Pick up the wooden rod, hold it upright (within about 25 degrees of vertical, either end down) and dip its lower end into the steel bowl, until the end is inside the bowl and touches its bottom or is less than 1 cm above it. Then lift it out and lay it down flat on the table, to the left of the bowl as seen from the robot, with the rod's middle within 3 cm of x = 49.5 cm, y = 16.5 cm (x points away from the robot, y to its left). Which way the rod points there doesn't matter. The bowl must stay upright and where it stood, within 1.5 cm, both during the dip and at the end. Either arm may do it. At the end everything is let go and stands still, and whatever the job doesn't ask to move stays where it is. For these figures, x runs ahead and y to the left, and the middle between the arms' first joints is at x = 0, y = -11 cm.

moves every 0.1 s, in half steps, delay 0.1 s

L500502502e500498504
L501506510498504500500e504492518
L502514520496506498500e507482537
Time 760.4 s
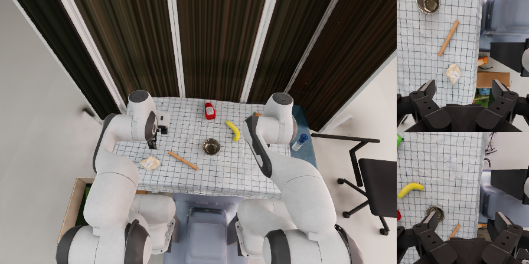C560 R575740369499600499494499400085e569655252 L451740375501600500496500400085e445655257

L503526536492512497500e512470567
L505544552488516495500e517458601
L506562570481520492500e520450639
L509580583477522488500e521448673
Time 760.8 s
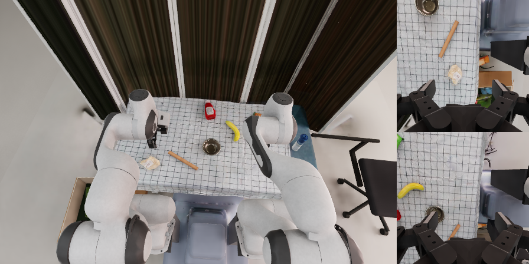C560 R575740369499600499494499400085e569655252 L451742377502600499490499400085e446653262

L510598593475524486500e518452699
L513618599474526482500e512464720
L515636601474528478500e501482733
L517652599474528474500e492504742
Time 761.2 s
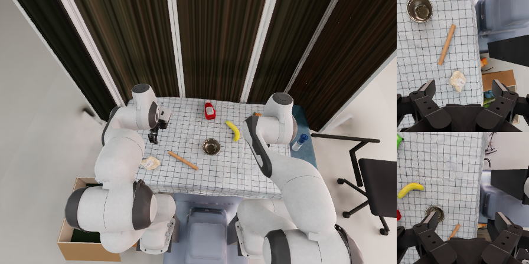C560 R575740369499600499494499400085e569655252 L452754388507599489478491403085e448648283

L517668595475528470500e480526745
L520682589477526466500e467550742
L521694578480524462500e459572735
L524700568482520459500e448594722
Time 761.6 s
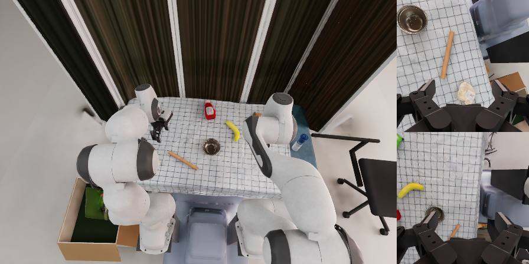C560 R575740369499600499494499400085e569655252 L454776399517596477462484409085e446650314

L527704556486518457500e438612704
L532702543488516457500e434626685
L539696533492512457500e432636663
L542688522494508458500e432642639
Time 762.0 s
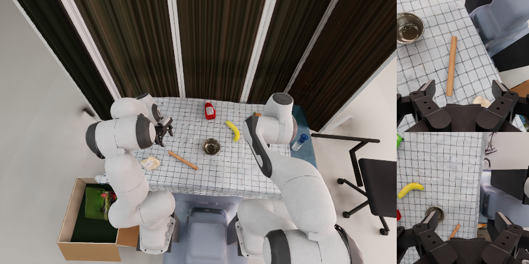C560 R575740369499600499494499400085e569655252 L456805404531589467450486414085e439663341

L543674514496504460500e434642616
L543656508499502462500e438636594
L541636504499500466500e446624573
L537612505501498472500e455608556
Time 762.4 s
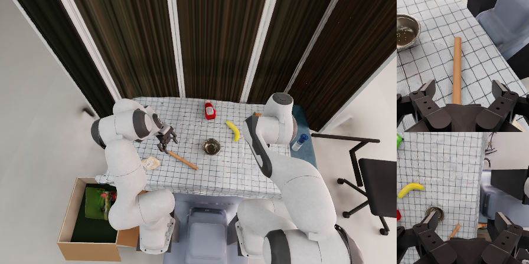C560 R575740369499600499494499400085e569655252 L460830404545581463445492417085e430681358

L533586505502498476500e463586539
L527558508502496482500e474562524
L521532512503496488500e481538514
L515516513503496492500
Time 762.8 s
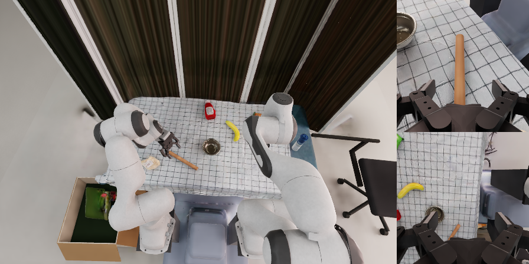C560 R575740369499600499494499400085e569655252 L464842402552576462444497417085e426692364

L513506513503496494500
L511504511503498494500
L509506507503498494500
L509506505502498496500
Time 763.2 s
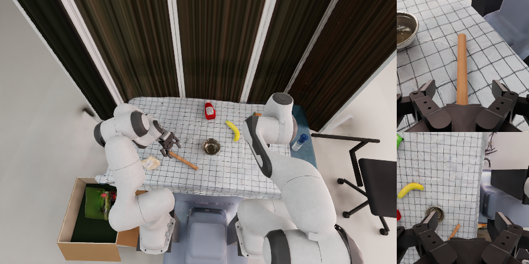C560 R575740369499600499494499400085e569655252 L464843403553576463445498417085e425694364

L508508503
L506508503
L504508504
L502506502
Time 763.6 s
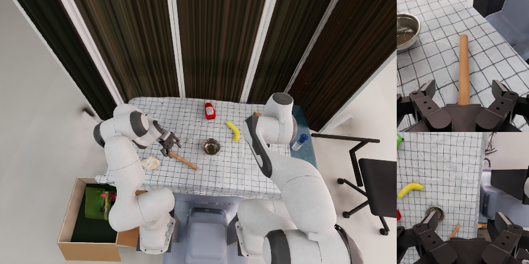C560 R575740369499600499494499400085e569655252 L465843404555576464445499416085e425694364

hold
hold
hold
hold
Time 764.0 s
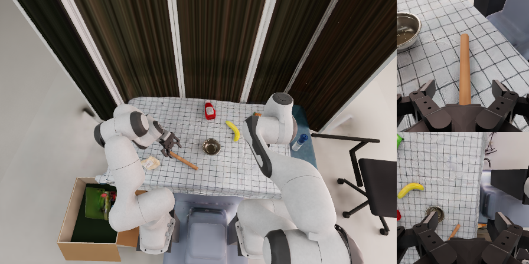C560 R575740369499600499494499400085e569655252 L465844404555575464446500416085e425695365

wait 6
L505518493500500500477
L511538489500500500477
L513540487500500500480
L517550484500500500495
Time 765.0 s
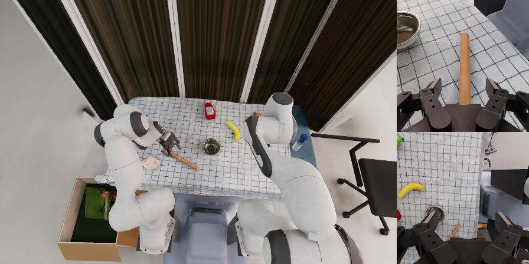C560 R575740369499600499494499400085e569655252 L466845404555575464446500416065e424696365

L517550486
L515548493
L512536497
L510532501
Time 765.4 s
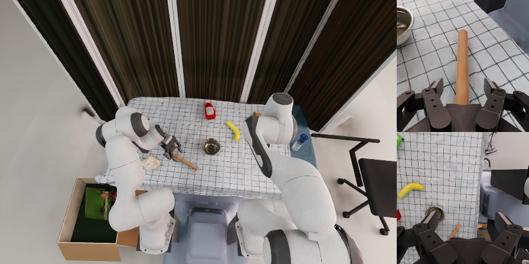C560 R575740369499600499494499400085e569655252 L468851401555575464446500416062e424700367

L508528503
L508528503
L510528501
L508524501
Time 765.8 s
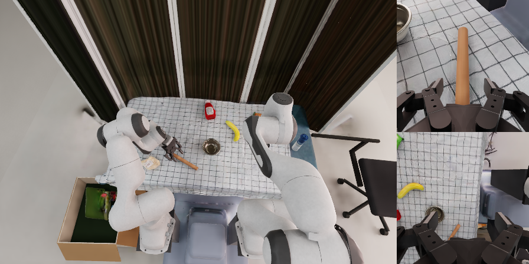C560 R575740369499600499494499400085e569655252 L468854400556575464446500416062e424703368

L510526501
L508526501
L508524501
L506520501
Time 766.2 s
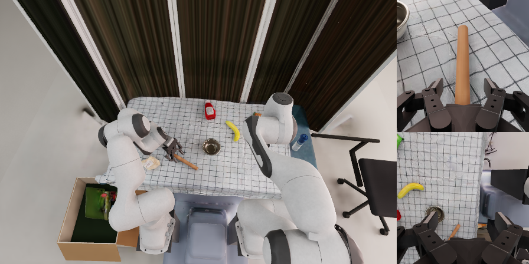C560 R575740369499600499494499400085e569655252 L469856400555575464446500416062e424704368

L504516504
L504512504
L502510504
L502510504
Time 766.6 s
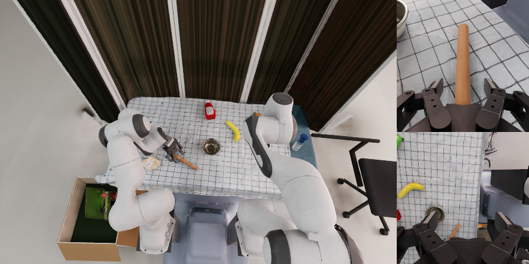C560 R575740369499600499494499400085e569655252 L470857400556575464446500416062e424706369

L500508502
L498506500
L496504498
L494502499
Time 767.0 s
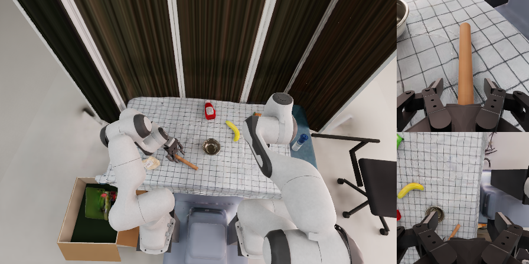C560 R575740369499600499494499400085e569655252 L471858400555575464446500416062e425706369

L496500498
hold
hold
hold
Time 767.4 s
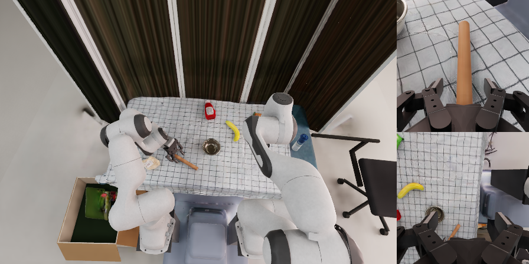C560 R575740369499600499494499400085e569655252 L470859400555576464446500416062e425707369

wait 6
L498496500500500500460
L498496500500500500460
L498496500500500500460
L498496500500500500460
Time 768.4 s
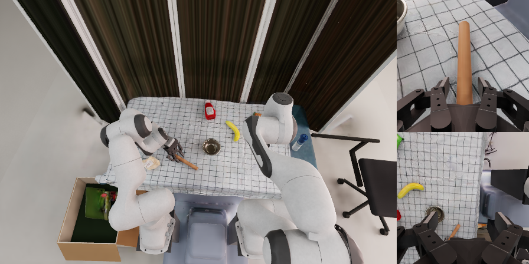C560 R575740369499600499494499400085e569655252 L470859400555576464446500416037e425707369

L498496500500500500471
L500498498500500500477
L500498498500500500477
L500498498500500500477
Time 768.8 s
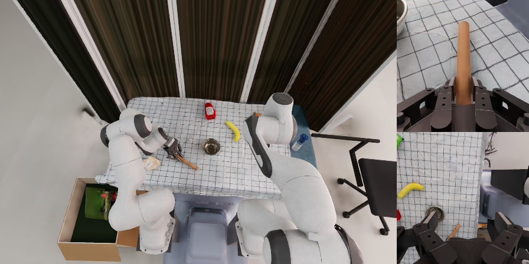C560 R575740369499600499494499400085e569655252 L470859400555576464446500416023e425706369

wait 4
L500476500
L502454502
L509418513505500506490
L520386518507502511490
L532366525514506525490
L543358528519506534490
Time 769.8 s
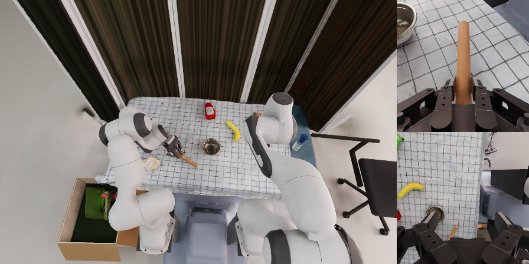C560 R575740369499600499494499400085e569655252 L470851404553578467445502416023e428700367

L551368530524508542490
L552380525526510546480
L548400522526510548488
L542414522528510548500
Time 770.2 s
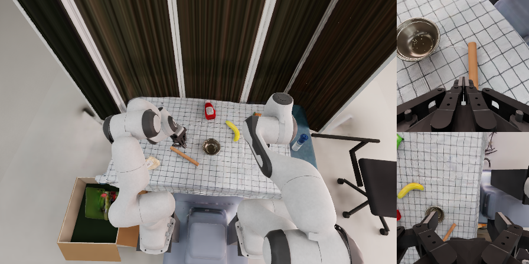C560 R575740369499600499494499400085e569655252 L479832412538589475442502419001e440682360

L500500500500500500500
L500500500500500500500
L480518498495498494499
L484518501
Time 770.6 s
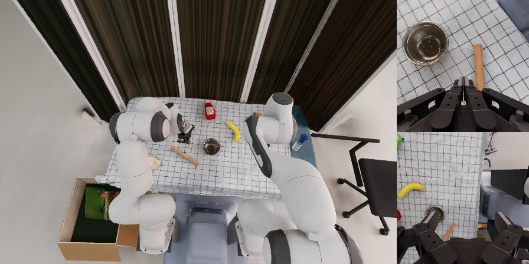C560 R575740369499600499494499400085e569655252 L484825414529594480440502420002e449675355

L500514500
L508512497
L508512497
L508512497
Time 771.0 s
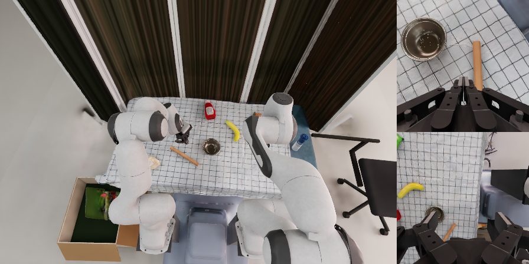C560 R575740369499600499494499400085e569655252 L482825414529594481440502420002e447675356

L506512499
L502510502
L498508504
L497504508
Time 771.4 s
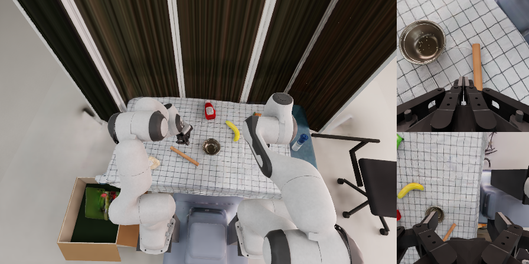C560 R575740369499600499494499400085e569655252 L483827413530593479440502420002e447676356

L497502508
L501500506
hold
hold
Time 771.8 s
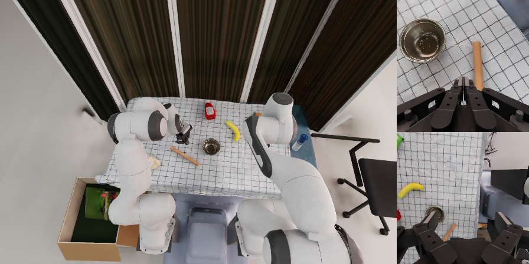C560 R575740369499600499494499400085e569655252 L483827414530593480440502420002e446677357

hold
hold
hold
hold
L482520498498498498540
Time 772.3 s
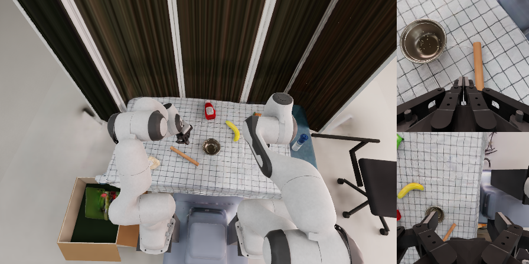C560 R575740369499600499494499400085e569655252 L483827414530593480439502420002e446677357

L463540495496498496540
L445560495489496487540
L435576496482496478540
L444568499482498476534
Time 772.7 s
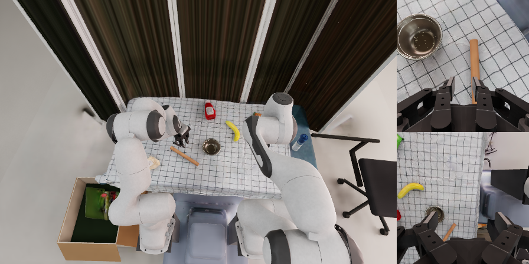C560 R575740369499600499494499400085e569655252 L478831413532592477441500419034e443680359

L458562502479496468522
L472556504477496464510
L488556503479496464500
L496560504481496466500
